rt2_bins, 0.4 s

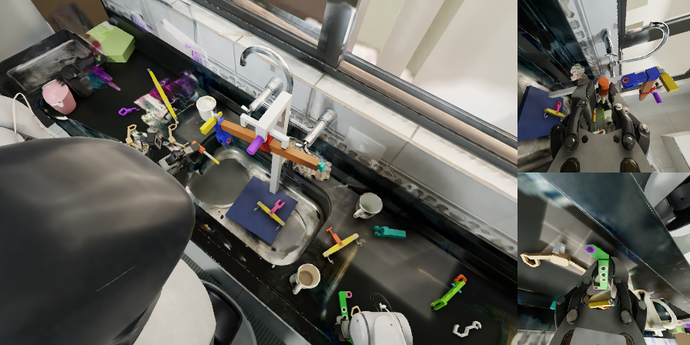R 284 -382 12, 0 0 -100, -63 77 0, 18. L 393 261 181, 96 -26 9, -14 -18 97, 16. Camera 149 -174 931, 35 28 -89, 62 -78 0

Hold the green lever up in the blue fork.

0 128 127 144 128 129 128 255 128 128 128 128 128 128 255
